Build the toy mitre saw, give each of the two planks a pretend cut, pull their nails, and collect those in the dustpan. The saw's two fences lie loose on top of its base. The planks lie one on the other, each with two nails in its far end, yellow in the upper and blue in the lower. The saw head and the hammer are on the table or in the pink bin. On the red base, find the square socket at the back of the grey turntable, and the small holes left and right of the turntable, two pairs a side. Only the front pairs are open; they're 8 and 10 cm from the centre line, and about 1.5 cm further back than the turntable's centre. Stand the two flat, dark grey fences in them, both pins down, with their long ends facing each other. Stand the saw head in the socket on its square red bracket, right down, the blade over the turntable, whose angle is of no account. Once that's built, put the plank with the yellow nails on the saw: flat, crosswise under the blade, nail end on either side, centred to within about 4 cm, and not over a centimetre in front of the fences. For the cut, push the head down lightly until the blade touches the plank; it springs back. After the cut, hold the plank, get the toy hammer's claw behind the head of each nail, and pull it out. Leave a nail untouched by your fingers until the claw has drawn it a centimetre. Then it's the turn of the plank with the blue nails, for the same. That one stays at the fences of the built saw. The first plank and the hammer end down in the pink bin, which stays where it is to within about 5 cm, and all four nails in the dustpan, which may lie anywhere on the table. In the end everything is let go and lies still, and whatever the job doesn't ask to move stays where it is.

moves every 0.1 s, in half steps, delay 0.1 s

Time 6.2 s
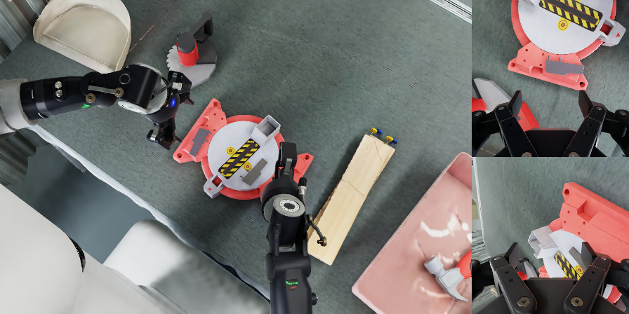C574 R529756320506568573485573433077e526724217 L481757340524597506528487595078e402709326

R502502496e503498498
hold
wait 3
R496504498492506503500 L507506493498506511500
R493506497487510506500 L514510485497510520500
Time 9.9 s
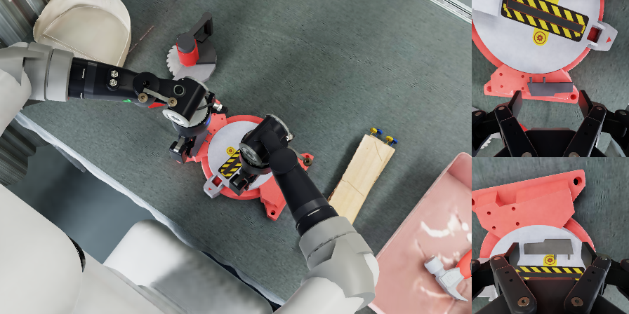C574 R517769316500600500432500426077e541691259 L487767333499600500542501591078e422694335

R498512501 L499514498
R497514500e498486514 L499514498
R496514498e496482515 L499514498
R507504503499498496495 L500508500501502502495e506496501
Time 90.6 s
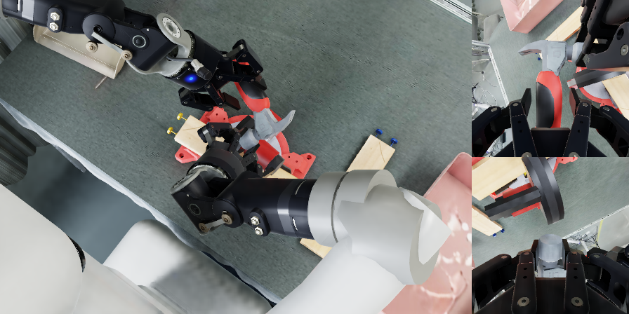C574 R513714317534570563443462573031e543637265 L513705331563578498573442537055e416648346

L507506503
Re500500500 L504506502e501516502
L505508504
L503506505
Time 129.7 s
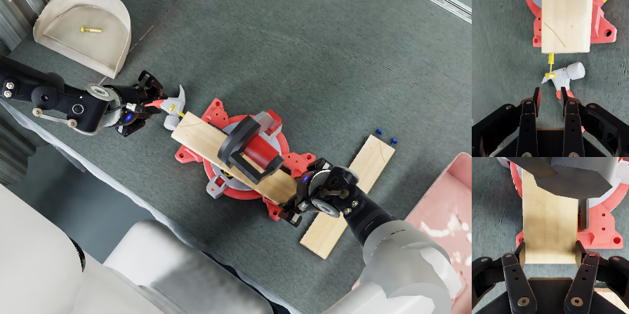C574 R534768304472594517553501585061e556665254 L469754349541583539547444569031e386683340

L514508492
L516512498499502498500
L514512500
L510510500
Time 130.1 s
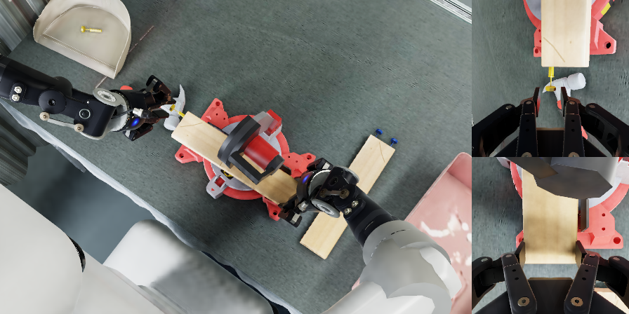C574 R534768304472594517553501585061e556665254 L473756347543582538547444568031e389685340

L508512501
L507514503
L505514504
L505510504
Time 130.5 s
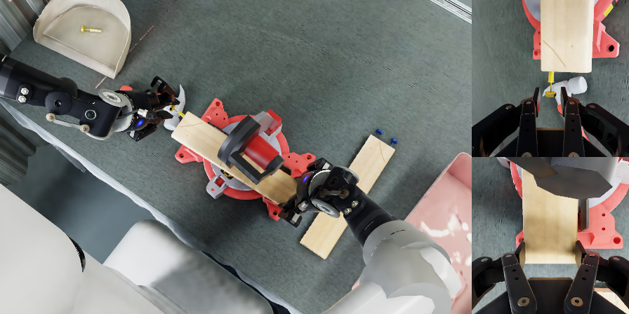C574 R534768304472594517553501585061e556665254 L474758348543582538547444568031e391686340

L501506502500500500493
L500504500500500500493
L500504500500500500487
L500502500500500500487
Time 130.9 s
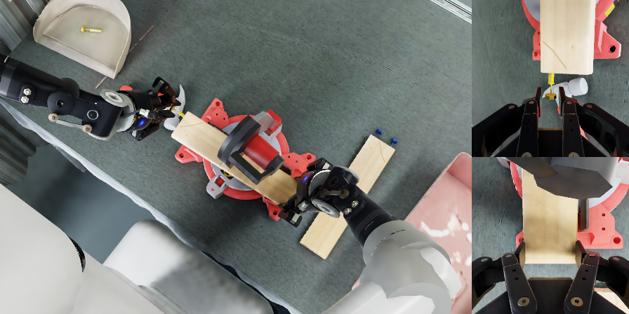C574 R534768304472594517553501585061e556665254 L475759348543582538547444568023e391687340

L499502498500500500488
L500502500500500500490
L500502500500500500491
L500502500500498500495
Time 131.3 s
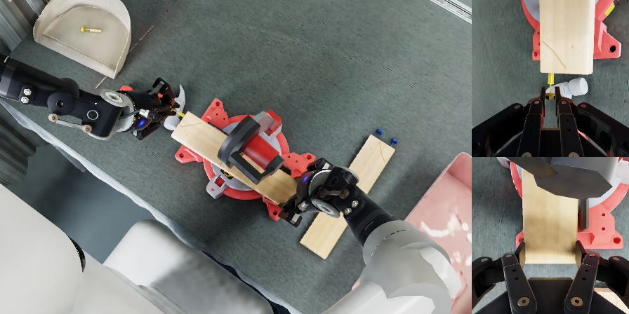C574 R534768304472594517553501585061e556665254 L475759348543582538547443567015e391687340

L500502500500498500495
L500502500498500501494
hold
hold
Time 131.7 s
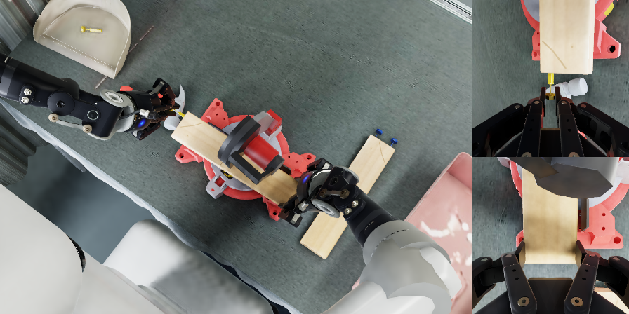C574 R534768304472594517553501585061e556665254 L475759348543582538548444568015e391687340

hold
hold
L492500506
L485498510
L469496522501496502490
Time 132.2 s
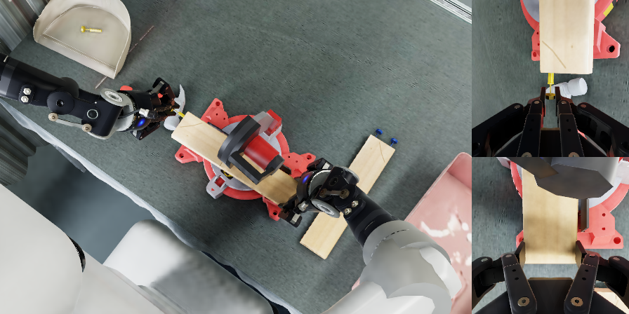C574 R533768304471594517553501585061e556665254 L474759348544582537548444568015e390686340

L455496534502494503490
R508498480497502495490 L441496551505492507490
R505492465497502495490 L444494552503492505490
R498490472 L457494540502494503490
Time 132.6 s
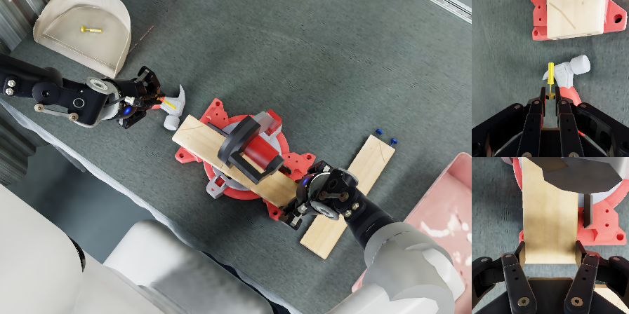C574 R534767302473595516554501584061e557664253 L466758355540583539547444569014e385683340

R499488464498506497490 L456494541502494506490
R498484452497512495490 L452492546502492506490
R498482445497514495490 L446490552505490507490
R497488468498508497490 L467494530502494503490
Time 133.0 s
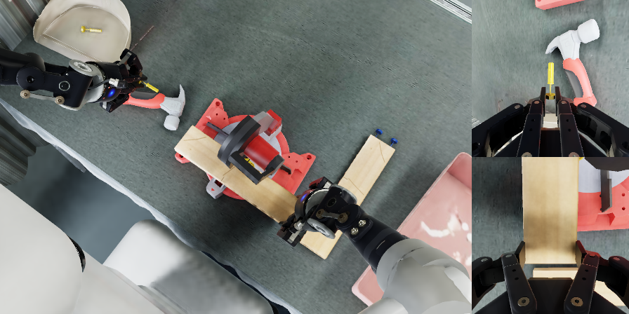C574 R534765293478596515559501581061e560660247 L456757364535583543546445570014e379679339

R495486462496510498490 L469498529502494503490
R494480446495518496490 L458498542502492506490
R494476433495522496490 L446498552503490508490
R497484461499512498490 L469498532502494503490e484500492
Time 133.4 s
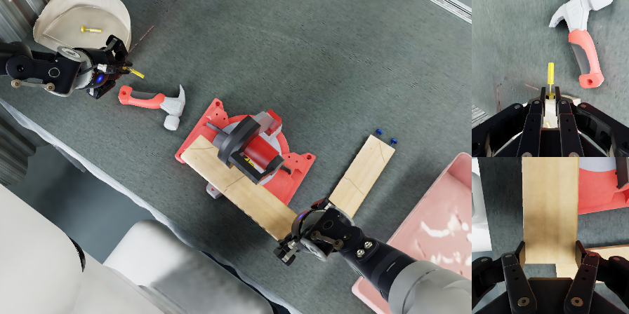C574 R533762282482597514567501574061e564656241 L448756372529584545544446572014e376677338

R496486459497512500490 L470504531503494505490e490506492
R495480445495520496490 L460512540503490508490
R494476433494522495490 L451512549503488508490
R496484459498514497490 L470508531502494506490
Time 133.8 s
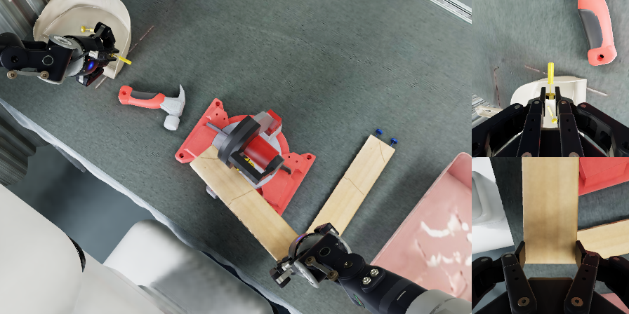C574 R533758271487598513576501565061e567654232 L440758380523584549542446573014e374677338

R497486461499514498490 L470512534503492508490
R500482448498520497490 L462518544503488508490
R500480441495524496490 L456522548504488509490
R511484456496526498490 L457526550504486512490
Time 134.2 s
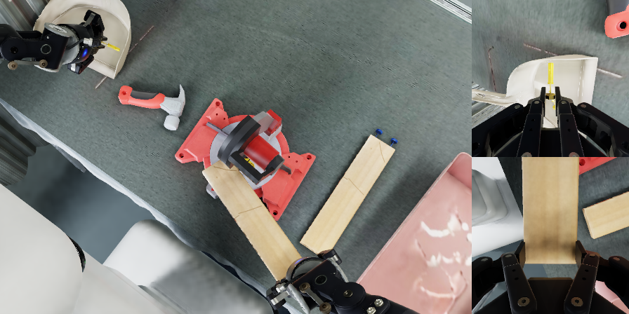C574 R533755261492599512584500554061e569652224 L433760389515584552540447575014e375678338

R521486468499528498490 L461526552505482514490
R521490478502524499490 L473520538504486512490
R532494490503526500490 L480522534504486512490
R549496497503534500490 L482526540506482515490
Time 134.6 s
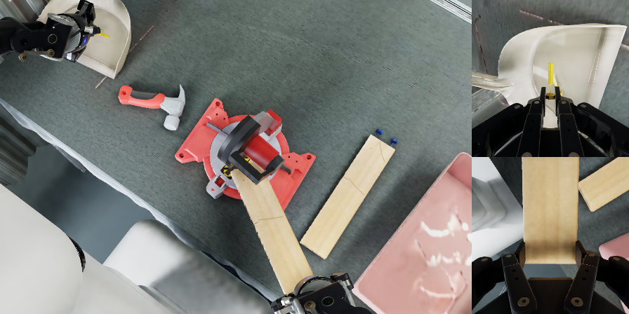C574 R537753254495599512593500536061e570651214 L425765399501583555536448578014e381681339

R558496503506538498490 L492534530504484512490
R558496503506538498490 L497538517503490508490
R558498503504538499490 L497536507501496504490
R559496505506536498490 L500534500
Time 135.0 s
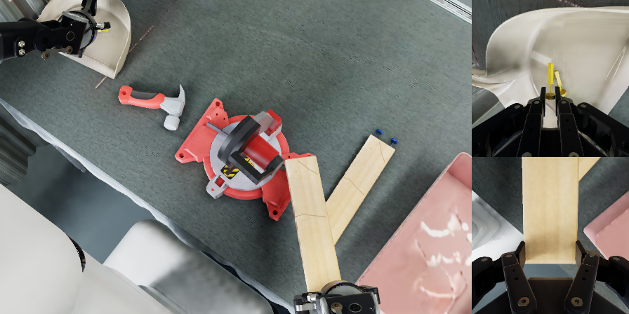C574 R549752254499599515600499510061e570651205 L423772405489581557532448580014e390686339

R560496502506536498490e496510463 L500520500501500502514e509520491
R559498500504538499490 L500508497501500502514
R558500499504538499490 L499502498500500500510
R557498501504536499490
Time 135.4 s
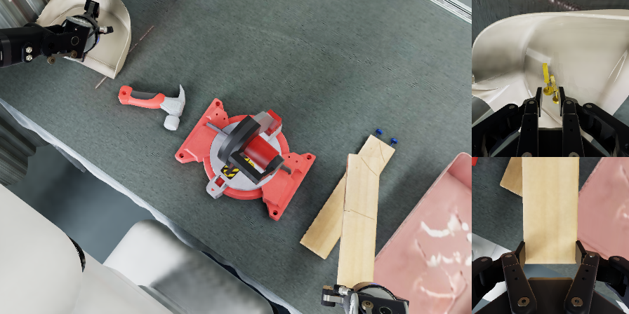C574 R561752254504598518598499482061e569652199 L423775405488581557532448580026e392690339

R558498499504538499490
R559498500503538498490
R558498499503536498490 L500484500
R557498501504536499490 L502468499
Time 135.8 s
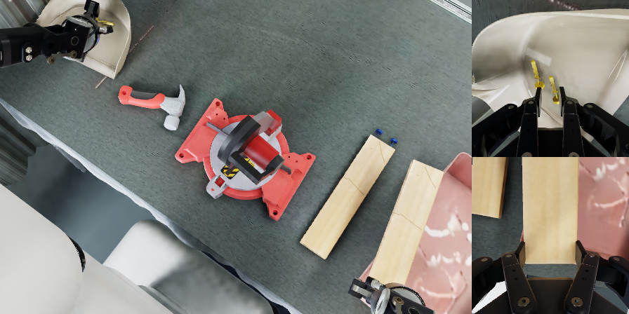C574 R573751254510598519589499455061e569653197 L423775405488581557533449579026e391689339

R549508500504532499490 L501456502
R542514500503526498490 L501452502
R524536500502516499490 L500456503
R514554502502508499490 L501462502
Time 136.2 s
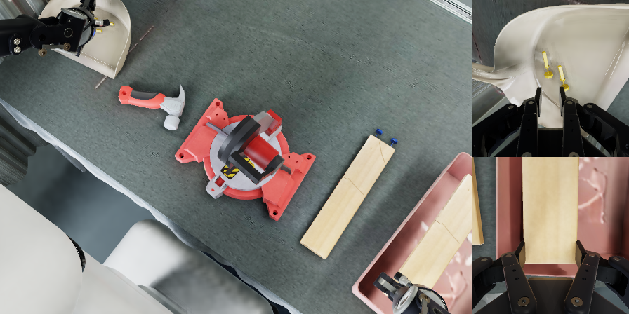C574 R583754254515597519577500437061e569655198 L423766405488581557533449579026e387685340

R500568500 L501478502
R497568500 L501492502
R496560501
R496532501
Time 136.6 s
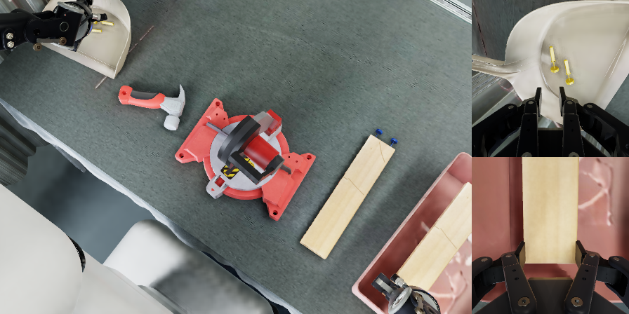C574 R585766253516597519576500435061e569661204 L423763405488581557533449579026e385682340

R495526503e499524506
R498530504e499528508
R493534500
R497526502
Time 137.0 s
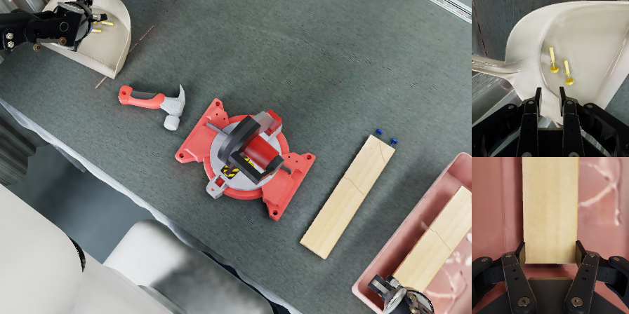C574 R585772253516597518576500435061e569666206 L423763405488581557533449579026e385682340

R496520505
R498514504
R496512505
R498514504
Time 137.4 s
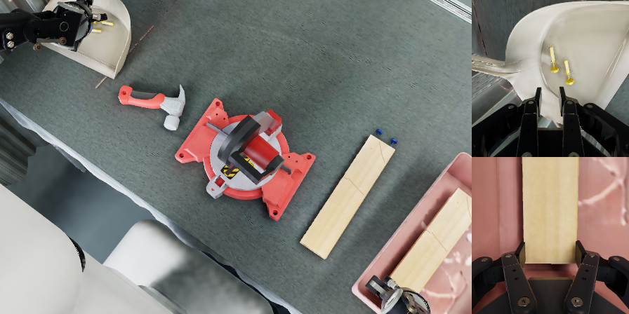C574 R585776253516597518576500435061e569668208 L423763405488581557532449579026e385682340

R496514505
R497514502
R496510505
R496506505501500502514
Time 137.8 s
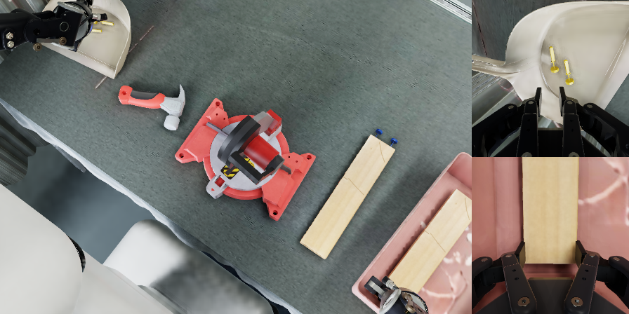C574 R585779253516597518576500435061e569670209 L423763405488581557532449579026e385682340

R496502505501500502512
R498502504500500500510
R498502504
R497502502
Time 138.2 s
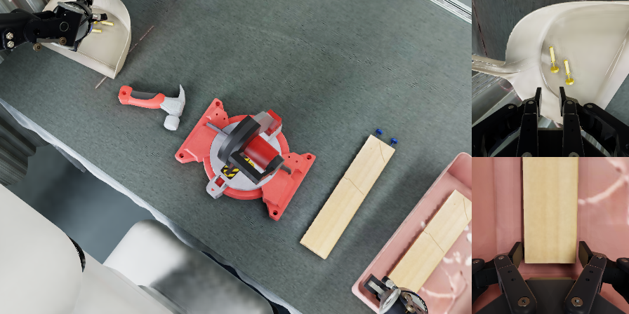C574 R585779253516597518576500435071e569670209 L423763405488581557532449579026e385682340

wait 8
R501478502
R501458502
R508432501
R507418500500498500500
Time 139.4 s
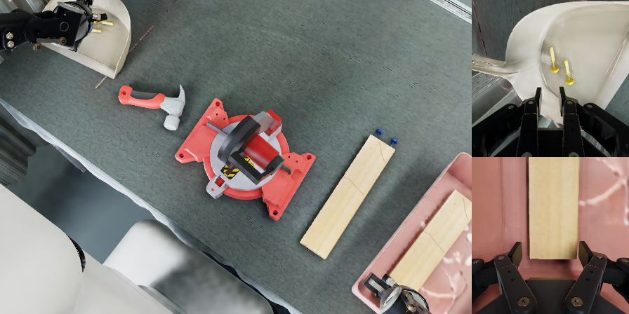C574 R584774254515597518576500435072e569667207 L423763405488581557532449579026e385682340

R501414509
R490418514500496500500
R466432529498494501505
R448444541498496501505
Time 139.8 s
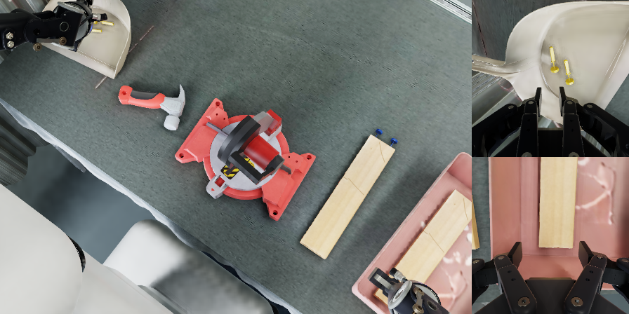C574 R581758255514598517578500437073e569658201 L423763405488581557532449579026e385682340

R440460547
R443470545501496502500e502502520
R446474541e503504525
R466486524
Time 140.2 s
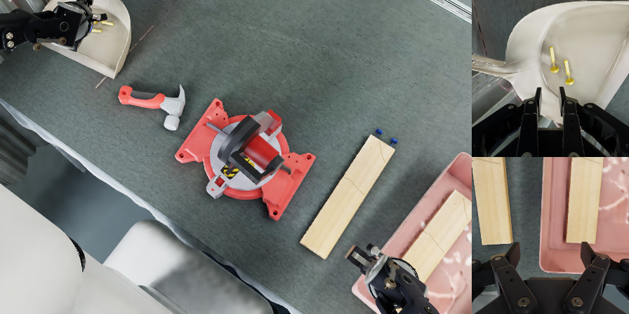C574 R570749264513598516579500438076e570656205 L423763405488581557532449579026e385682340

R464496528500496500500
R452500536500496500500
R451502532
R460524526500496503500
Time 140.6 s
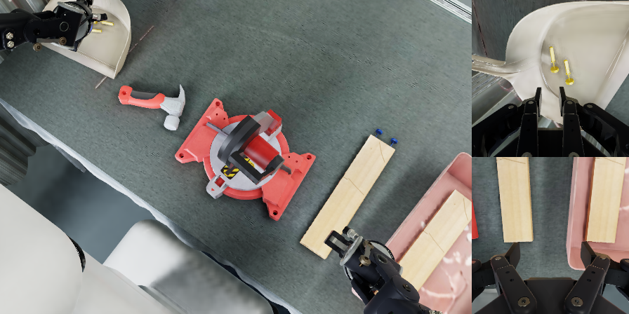C574 R561748270512598517580500440076e570658212 L423763405488581557532449579026e385682340

R460546526
R467544519
R473548514497498502500e492524545
R479550515e491522546
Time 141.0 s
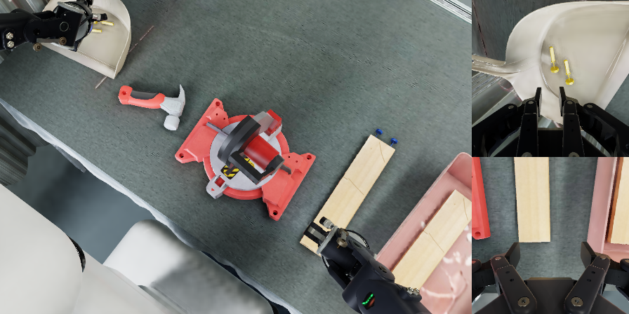C574 R553756275511598517581501441076e569664220 L423763405488581557532449579026e385682340

R481544511
R483538507
R491524504
R493518505500498500500
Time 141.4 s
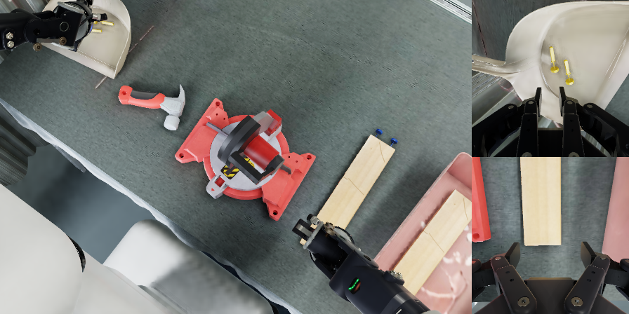C574 R550764277510598516581501441076e567668227 L423763405488581557532449579026e385682340

R495518506e495498523
R492518506e494496526
R499510508
R499510506
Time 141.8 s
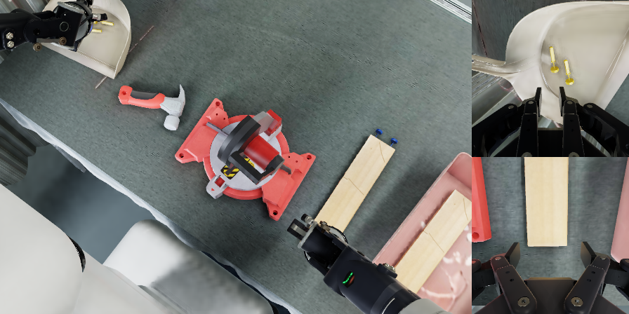C574 R548768278510598516581501442076e566670230 L423763405488581557532449579026e385682340

R497512502
R495512503
R495512503e495496521
R498508504e495490521
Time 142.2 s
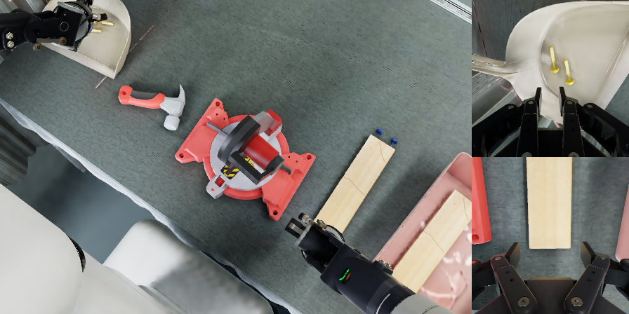C574 R547770279510598516581501442076e565671232 L423763405488581557532449579026e385682340

R505500504
R504498502
hold
hold
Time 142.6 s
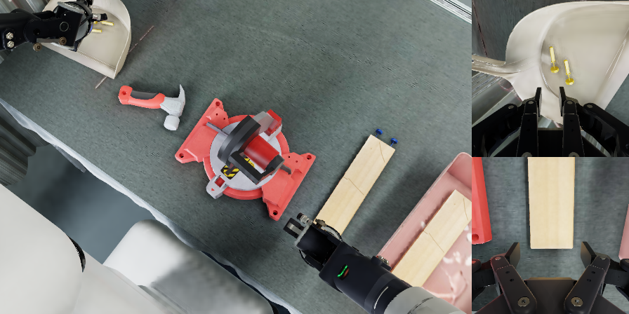C574 R547771279510598516582501442076e565670234 L423763405488581557532449579026e385682340

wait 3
R502512503
R503524505
R501530502
R500526500
R500522500
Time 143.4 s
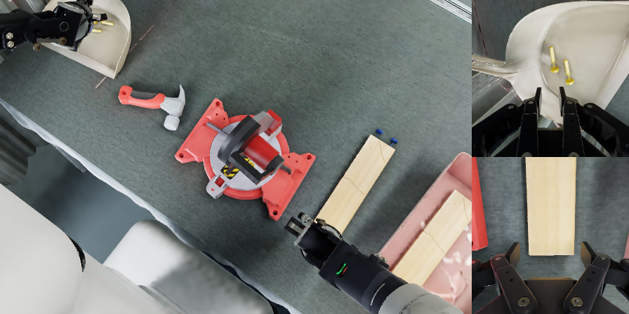C574 R548775280510598516581501442076e564672236 L423763405488581557532449579026e385682340

R501518502e494504516
R500512500e494498516
R502508503
R502510503
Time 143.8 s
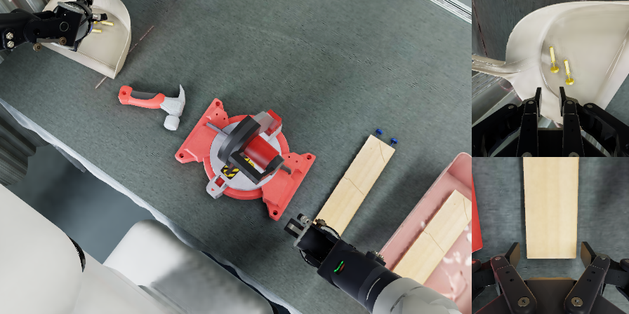C574 R548778280510598516581501442076e563673238 L423763405488581557532449579026e385682340

R501514502
R500516500
R497510500
R496504498498498501460
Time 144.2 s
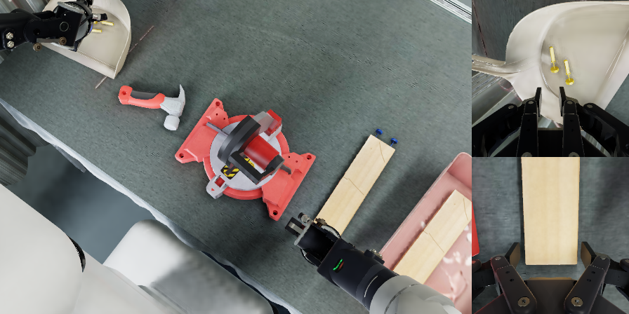C574 R548780281510598516581501442076e562675239 L423763405488581557532449579026e385682340

R499502498498500501460
R500502500500500500460
R500502500500500500460
R500500500500500500460
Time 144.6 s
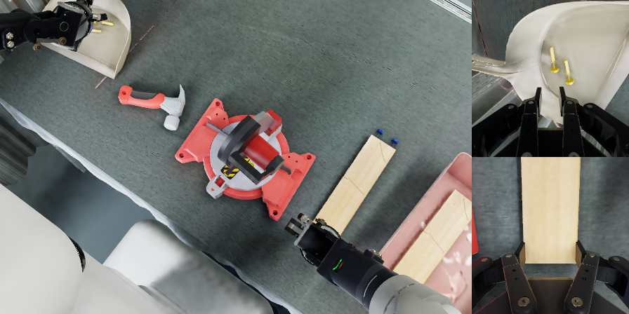C574 R548781281510598516582501442061e562675239 L423763405488581557532449579026e385682340

R500500500500500500460
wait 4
R500484500 L514486485493498493500
R500468500 L528474470487498485500
R503448500502498499490 L540460462482500478495
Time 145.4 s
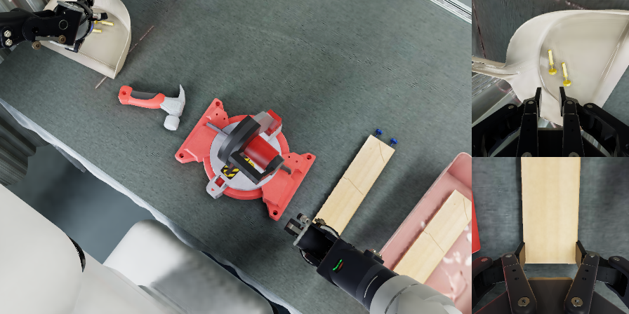C574 R548779281510598515582501442061e563673238 L425761402491584554530450582026e384681340

R502438499502494499490 L544456454478500476495
R502444489500486500490 L547450455480500475492
R499452478500478500490 L547450452480500475494
R498466472500474500490 L545452456480500475491
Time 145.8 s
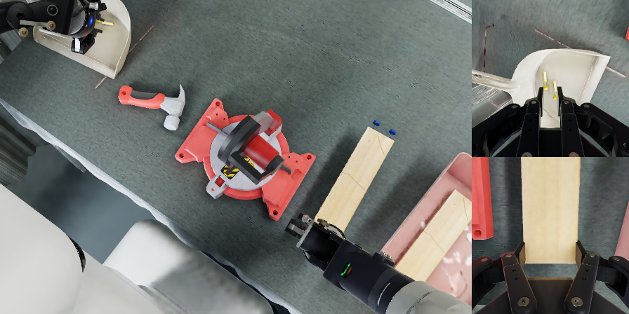C574 R547768279508598516586501449061e565665236 L435751392507591540521460589019e379676340

R496478471497472500490 L542456458481500477494
R495488476497480500490 L530468469487500485500
R497488478500478500490 L530468469487502485495
R495488472498472501490 L538462461483500480495
